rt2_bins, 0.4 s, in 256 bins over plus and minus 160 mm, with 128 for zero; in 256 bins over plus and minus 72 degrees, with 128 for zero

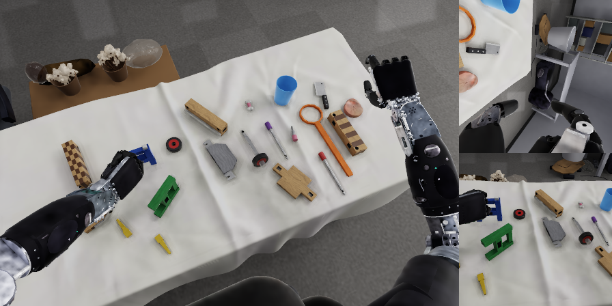R 442 -501 230, 83 -30 -47, 50 5 86, 41, tips 28 8 145, 17 72 142, 2 26 75, -14 30 76, -32 34 79. L 530 116 75, 87 -4 -49, -4 -100 1, 15, tips -16 28 139, -5 68 135, 6 33 70, 22 35 69, 39 39 69. Camera 125 -7 764, 41 -18 -89, -39 -92 1

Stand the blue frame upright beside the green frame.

0 128 128 128 128 128 128 152 128 128 128 128 128 128 128 128 128 128 128 128 128 128 128 128 128 126 128 128 128 255 128 128 128 128 128 128 128 128 128 128 128 128 128 128 128
